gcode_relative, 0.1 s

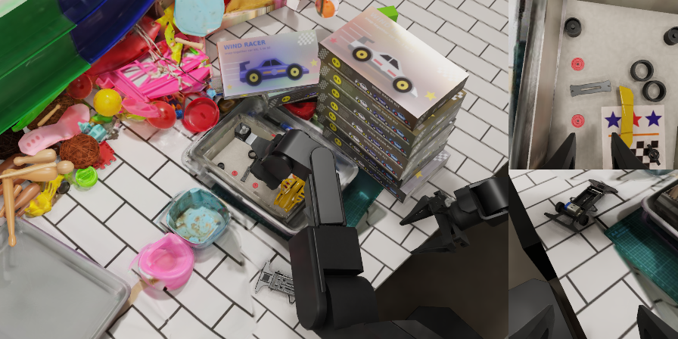R 263 -78 108, 41 71 -57, 87 -50 0, 59. L 585 16 60, 42 7 -90, 24 -97 4, 25. Camera 122 459 1151, 38 -34 -86, -67 -74 0

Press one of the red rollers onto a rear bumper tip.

T1 G91 G1 X0.0 Y0.0 Z0.0 A0.0 B0.0 C0.0 S60.1
T2 G91 G1 X-0.6 Y-1.3 Z-0.2 A0.0 B0.0 C0.0 S26.4
